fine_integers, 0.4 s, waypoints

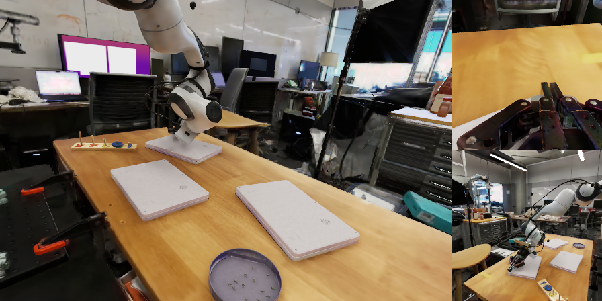R 669 324 34, 14 88 -44, 99 -16 0, 2. Camera 107 -541 333, 67 66 -34, 72 -69 8
66876,32406,3402,-16855,-14272,-10434,207

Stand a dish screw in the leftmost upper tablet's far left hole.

66853,32473,3436,-16816,-14245,-10444,2922
